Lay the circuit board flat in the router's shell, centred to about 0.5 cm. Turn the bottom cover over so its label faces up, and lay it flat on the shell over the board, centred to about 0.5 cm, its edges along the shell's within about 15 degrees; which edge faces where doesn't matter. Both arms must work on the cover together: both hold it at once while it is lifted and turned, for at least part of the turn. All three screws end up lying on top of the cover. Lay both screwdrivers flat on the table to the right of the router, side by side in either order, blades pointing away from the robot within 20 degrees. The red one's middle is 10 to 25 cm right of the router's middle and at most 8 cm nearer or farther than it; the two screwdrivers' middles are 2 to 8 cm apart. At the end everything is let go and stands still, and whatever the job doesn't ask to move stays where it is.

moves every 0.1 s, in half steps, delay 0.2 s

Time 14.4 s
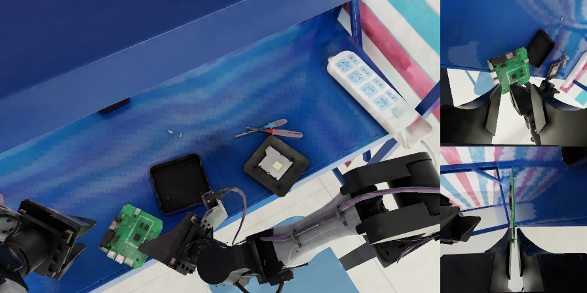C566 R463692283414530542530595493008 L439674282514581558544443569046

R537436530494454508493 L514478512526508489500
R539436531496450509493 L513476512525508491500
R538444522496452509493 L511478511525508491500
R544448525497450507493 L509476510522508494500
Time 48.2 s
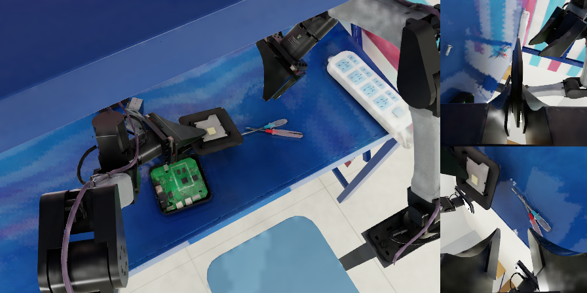C566 R521687359434563460545577546043 L486692341577521560510403522012

R425444504462510545500 L452408517540532482490
R417446502460510550500 L468414510537526489490
R421448498460508550500 L481422503533520494490
R442448498467506543500 L490424498529514499490
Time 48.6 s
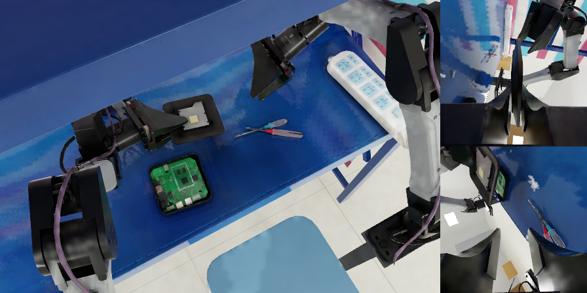C566 R513687359424546455535588530043 L478689346585507553500401513012

R454456496469504539500 L493430501528510501490
R463460496470504537500 L491436505525508502490
R466464494470502535500 L491438507525506502490
R471454497478500532500 L492440508524506504490
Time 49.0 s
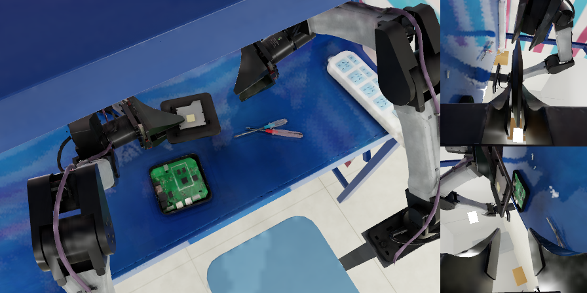C566 R505686359416528453523596516043 L478687344587505550499401512012

R471440503486498533500 L491446507523504503490
R474434505490498535500 L492460503518502503490
R478432502493498534500 L496470500514500503490
R480426501495496533500 L499478502512500503490
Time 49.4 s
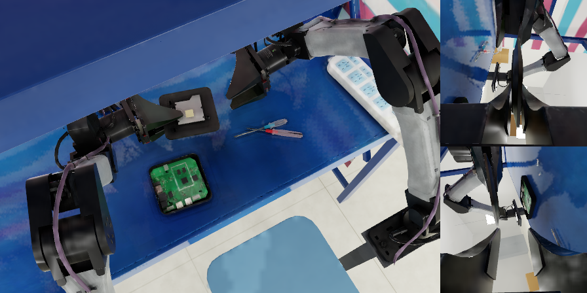C566 R501689357412516455517599501043 L477683345588502548499400506012

R484426502500494530500 L501480503508500501490
R490440498500492526500 L501482503507500503490
R498460495499490517500 L501488503
R504472491502492512500 L502490501
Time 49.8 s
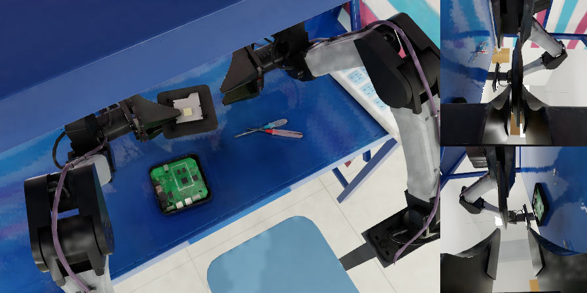C566 R498683358410504457505600497043 L476681346588500547499400502012

R508474492503492508500 L502492501
R508480492504492506500 L502492501
R507486494505492504500 L502496501
R507490494503494503500
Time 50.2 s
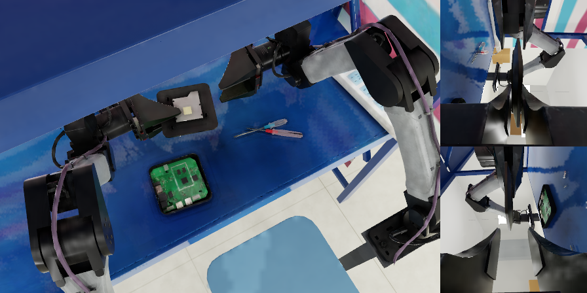C566 R497681358410500456502600496043 L476680346588500547500400501012

R504492495504496502500
R503492499
R502494501
R500494500
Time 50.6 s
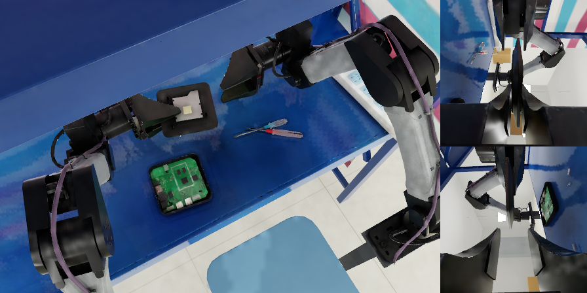C566 R498681357412500453501600497043 L476680345588501547500400501012

R499494502
R499494502
R499492502
R499490502
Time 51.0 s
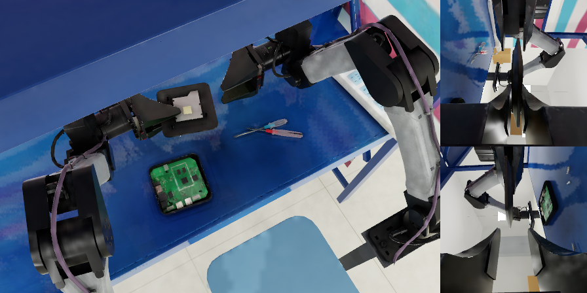C566 R498681357412500453502600497043 L476680345588501547500400501012

R499488502
R499488502
R499488502
R499488502
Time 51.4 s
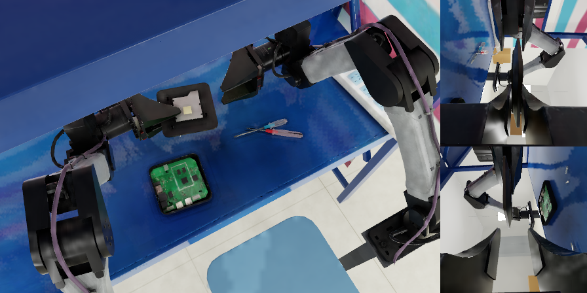C566 R498682357412500453502600496043 L476680345588501547500400501012

R499492502
R499496502
hold
hold
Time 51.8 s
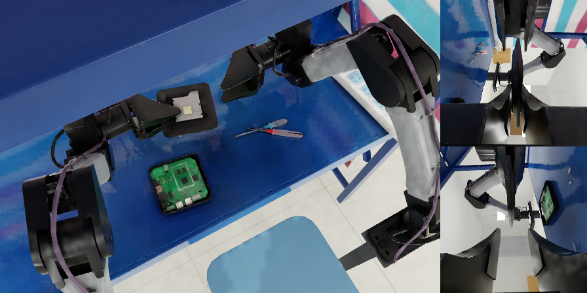C566 R498680357412500453501600497043 L476680345588501547500400501012

hold
R488500497
R480498492
R460498481
R442496474
R433496474
R433500479
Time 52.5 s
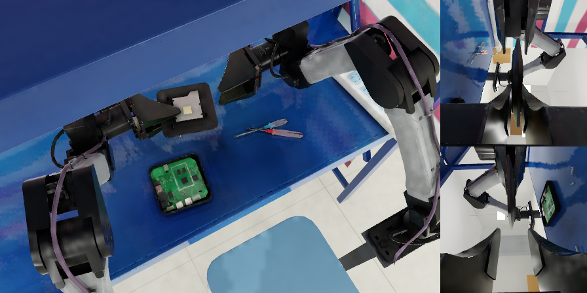C566 R495680354413500451501600499043 L476680345588501547500400501012

R452506491494506498500
R467514501493506495500
R481518509493506495460
R487520512493506495460
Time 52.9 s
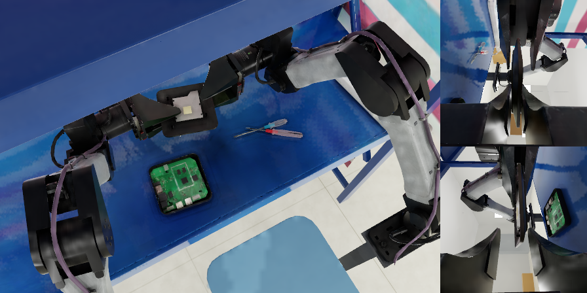C566 R487677349413499450499600501043 L476680345588501547500400501012

R488520508493504495473
R489516506494504498489 L499518497494500498490
R491516507494504498489 L499516497494500498490
R489516506494504498489 L501516498494500498490
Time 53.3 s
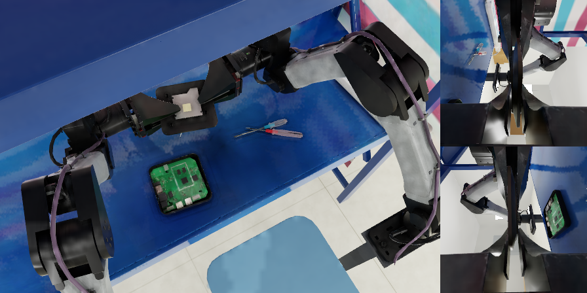C566 R487678350413500451500600500012 L476678346588500547501400499012

R491516507507504503490 L501516498505500504490
R491514507518504509490 L501516498518500509490
R493514506548504526490 L501516498548500526490
R493514506575504539490 L501514498576500542490
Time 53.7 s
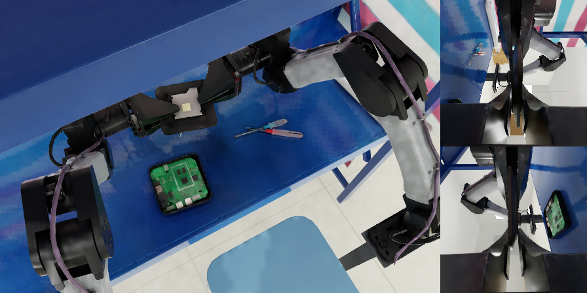C566 R486678350413500451499600502012 L476678346588500548502400497012

R493510506606504557490 L499512497606500557490
R494502504627504570490 L500506496628500568490
R495494502639504577490 L500498494640500575490
R497484501647504580490 L502490496648500581490
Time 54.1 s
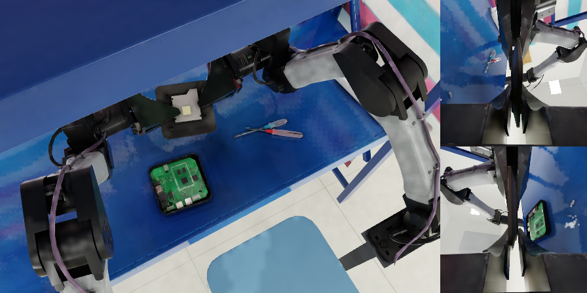C566 R486682351413500451477589540012 L475681346588500548523412459012

R498480504652504582490 L503488499652500582490
R502482505654504583490 L504490502654500583490
R502484505654504583490 L506494502654502583490
R504486506654502583490 L505496504656500584490
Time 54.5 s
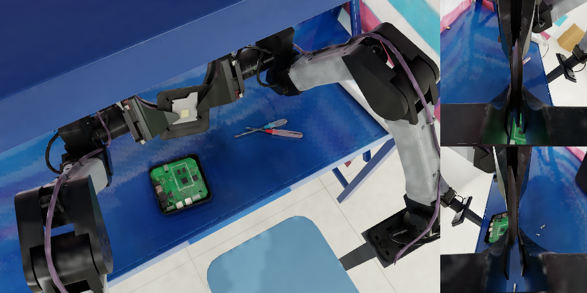C566 R485681350413501451453530583012 L475680345588500548546471416012

R502482505655502586490 L504492506658500585490
R503476503657500586490 L504486506660500585490
R504470502659500587490 L504480506661500586490
R504464500661498588490 L502474505662502584490
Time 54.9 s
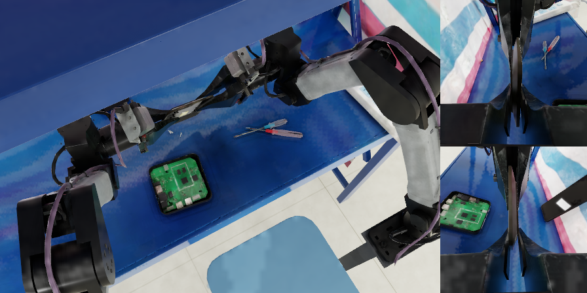C566 R485684350412502452457453577012 L476682344588501548541548423012

R506464496647498580490 L504472502648502576490
R508470492631496571490 L504476500631502569490
R512484487590496548525 L507488499590502548490
R512496486555496529525 L508500497555502529490
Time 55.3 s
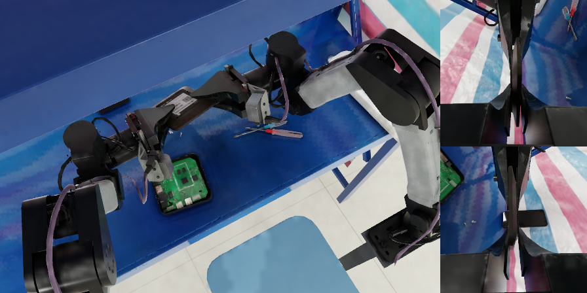C566 R484680352411501454486404525012 L475679345588501548513596475012

R513508484529496514521 L509510495529502514490
R513514484515496506500 L509514495514502508490
R513518484506496500500 L509516495507502505490
R513520484 L509516493
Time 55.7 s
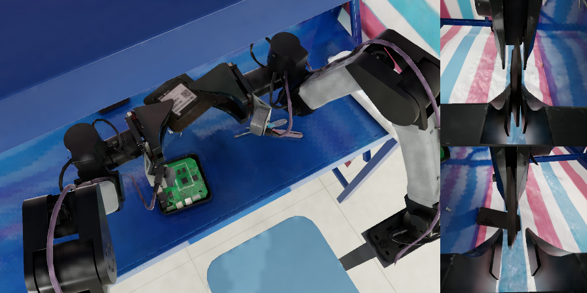C566 R484677352411500454498400503036 L475677346588500548501600497012

R510516487 L509516495
R514508497 L506514496
R522504505498498499500 L503506499
R543502518493500495500
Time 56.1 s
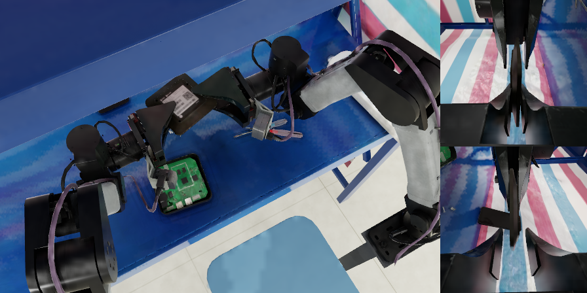C566 R486679350411501454498400501036 L476679345588501548500600499012

R561498530490502494500
R574490537482506491500 L500500494498496499490
R575474533477508488500 L500500489498492499490
R569460522467510484500 L500498474493480501490
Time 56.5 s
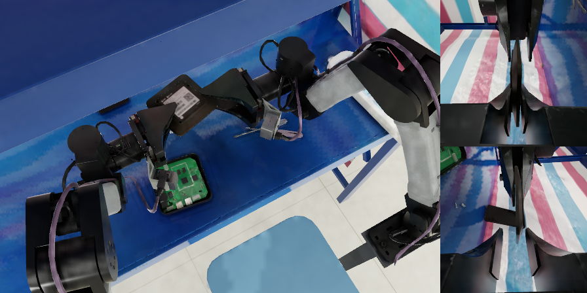C566 R493683354410502456495400505036 L476679345588501548500600499012

R565456516459512479500 L497484464492468503490
R562466513450514475500 L496466453493458506490
R559478509445516471500 L493452454496450509490
R552490500441516469500 L489458454494444510490
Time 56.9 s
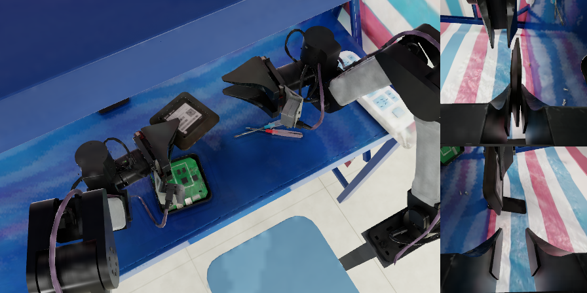C566 R503677358407503462490402518036 L478685337583506556501599488012

R545494495439518469500 L482470454488442508490
R539498490438520466500 L478478454486440507490
R537500489438522466500 L472480454484438507490
R538502487436524465500 L470484451482436506490
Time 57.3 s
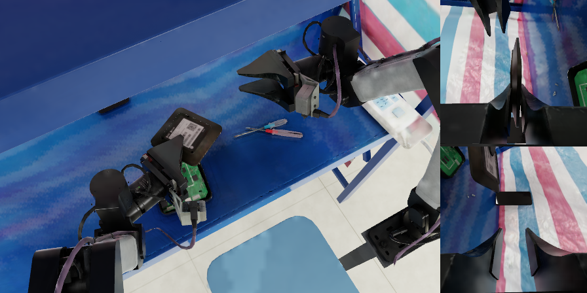C566 R510673357406506467481410539036 L480681326567514573498599483012

R539506488436526465500 L469486448481434503490
R540508486435526464500 L466492445480432502490
R542508487436526465500 L463498444478430502490
R544508483436526465500 L457508448478430502490
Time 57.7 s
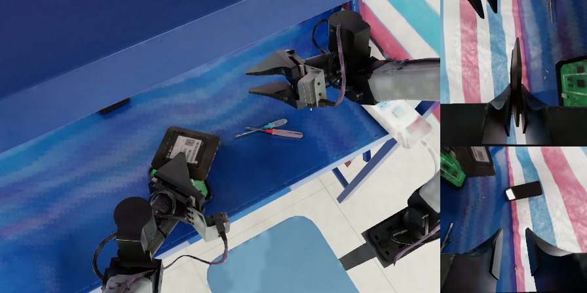C566 R514671355404512474474424560036 L482679316547523585498597475012

R544504483436526465500 L453516450478430500490
R542500483438526466500 L451538471478432500490
R536492487443524470500 L453548489483436499490
R529486493455520477500 L456536501490446498490
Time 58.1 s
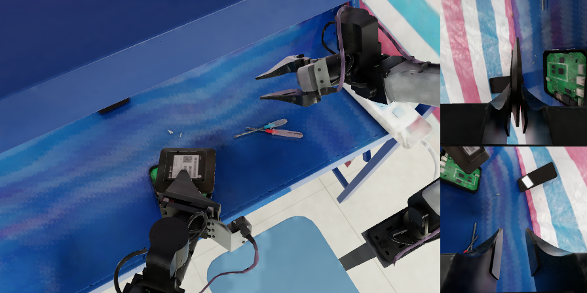C566 R519673352404521480471447580036 L482682309524534591501594465012

R524482495465518481500 L465520512497456497490
R521482496469516485500 L477492523508466492490
R518476499475514487500 L488484530513472490490
R515472500480512492500 L494472534516478487490
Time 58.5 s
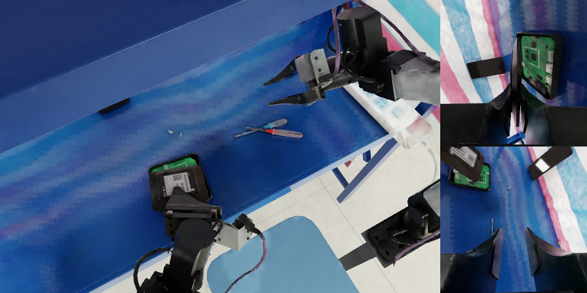C566 R522674350406528483473465589036 L478695306504546588503588454012

R514470502483510493500 L501464535519480486490
R512470503487508495500 L500466530518484488490
R509470504488508497500 L501470529515486489490
R509468504490508498500 L501474529515488489490
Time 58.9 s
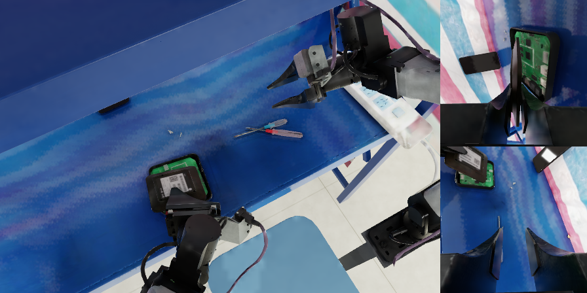C566 R523674349407531483474473593036 L477697308499546589506589454012

R510470502490508498500 L501478529513488488490
R507468503494506500500 L503478525513490490490
R507466505496506500500 L501478520511490489490
R504466506497506501500 L501476518510492491490
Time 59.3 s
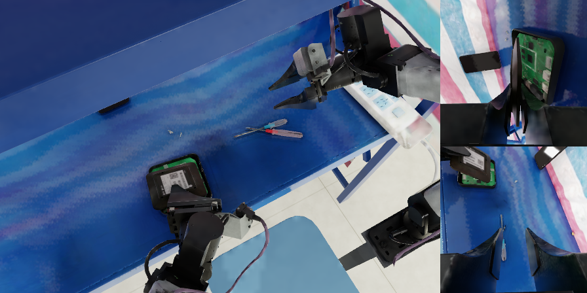C566 R524674349407533483475476594036 L477697310497544590507590456012

R504466506497506501500 L500476515510492491490
R504464506 L500476515510492491490
R502470505 L500476515508492490490
R503484503 L502476516508494492490
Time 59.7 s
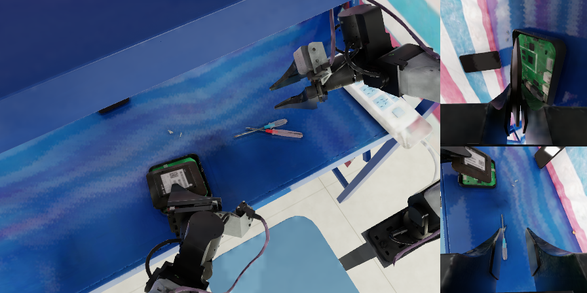C566 R524672349407533485476476594036 L477697310497544590508590457012

L501480513507496494490
R501504498 L500488506
L497494501
L497494501
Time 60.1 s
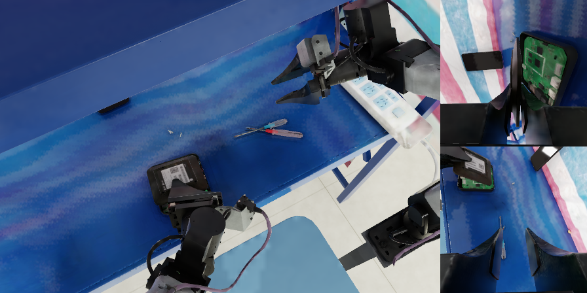C566 R525670350406532486478478595036 L478695312496541591512591460012

L499496502
L499494502
L499496502
L499496502
L500496500
L502496501
L502496501
L500496500
L500496500
L500496500
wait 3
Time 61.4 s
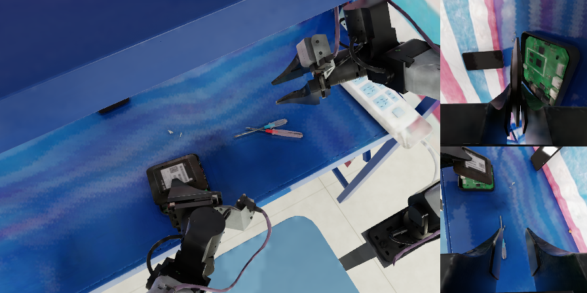C566 R525670350406532486478478595036 L478694312496540591513591460012

hold
L503504503
L504508506
L504512510
L505516513
L505520513
L505522509
L504520506
L504514506
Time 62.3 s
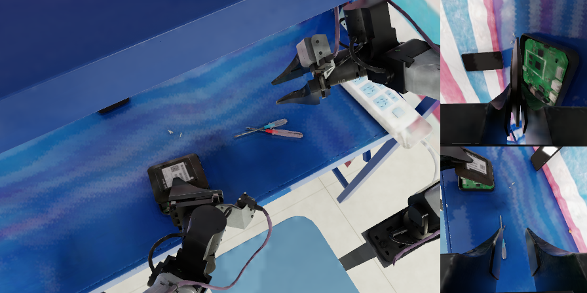C566 R525670350406532486478478595036 L478696313496541591512591460012

L504512506
L503512503
L503512503
L503514503
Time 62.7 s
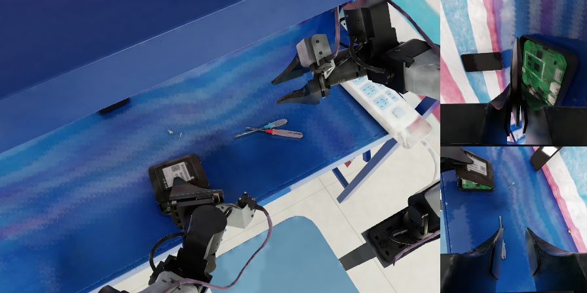C566 R525670350406532486478477595036 L478696313496540592513591461012

L501514503
L501510503
L501502503
L502500501
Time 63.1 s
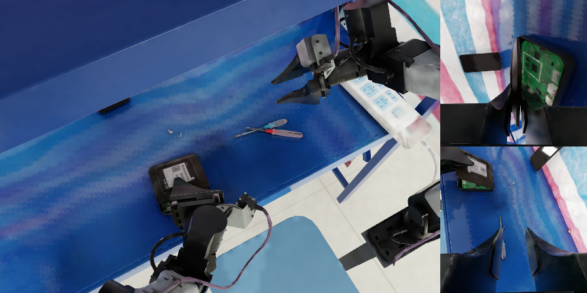C566 R525670350406532486478477595036 L478698313496541591512591460012

hold
hold
hold
hold
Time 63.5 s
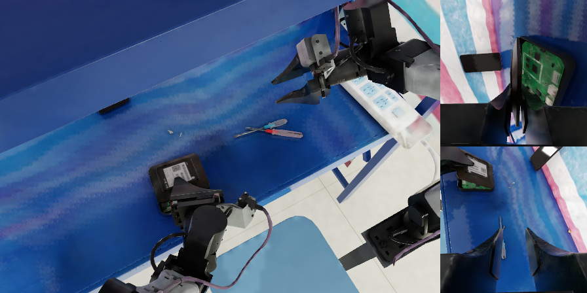C566 R525670350406532486478477595036 L478698314496540592513591461012

L500502500499500502515
L500502500500500500515
L500502500500500500514
hold
hold
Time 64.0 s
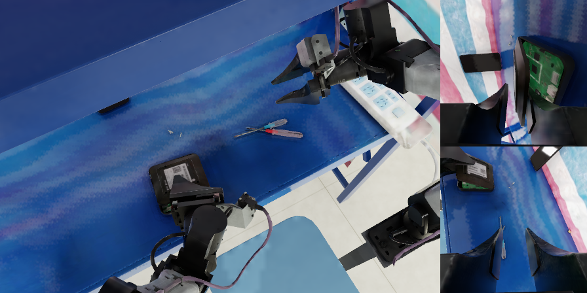C566 R525670350406532486478477595036 L479698314496540592513591461025

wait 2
L504502491
L506500481
L508500464
L511498448
L507496436
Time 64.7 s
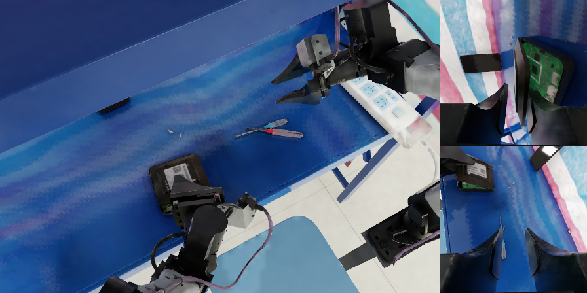C566 R525670350406532486478477595036 L480698313497540592512591461026

L500494433498492499500
L495502433496488500500
L491510432490486502500
L485518437478474506500
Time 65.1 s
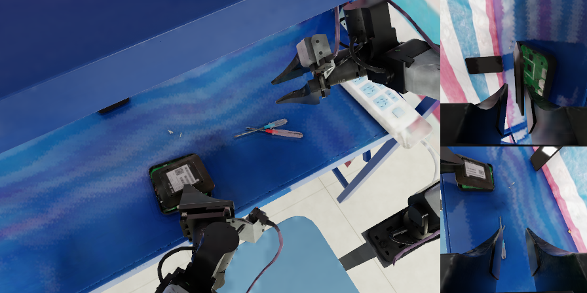C566 R525670350406532486478477595036 L485695306500538593512592463026

L477522441470464509500
L473520450462456513496
L472518452458452513500
L465524453452458512492
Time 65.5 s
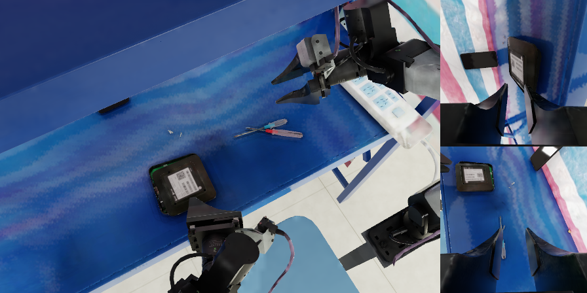C566 R525670350406532486478477595036 L488696301492546588515588455025

L459538448445466512494
L452550448438478509492
L457552452432488502495
L460548460431492495493
